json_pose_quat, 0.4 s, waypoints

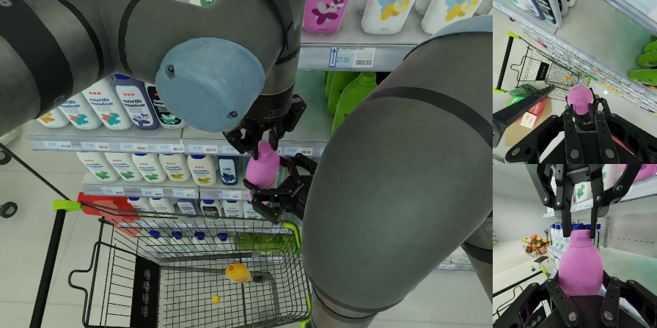R 443 6 119, 63 76 -17, 77 -64 0, 79. L 435 -1 206, 0 -1 -100, 51 -86 0, 36. Camera 132 4 656, 51 4 -86, 5 -100 -2
{"right": {"position": [0.443, 0.006, 0.119], "rotation": [0.273, -0.693, -0.325, -0.582], "gripper": 0.079}, "left": {"position": [0.435, -0.001, 0.206], "rotation": [0.002, 0.965, 0.263, -0.002], "gripper": 0.036}}

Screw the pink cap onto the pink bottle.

{"right": {"gripper": 0.039}, "left": {"position": [0.434, -0.001, 0.201], "rotation": [0.002, 0.969, 0.246, -0.001], "gripper": 0.000}}
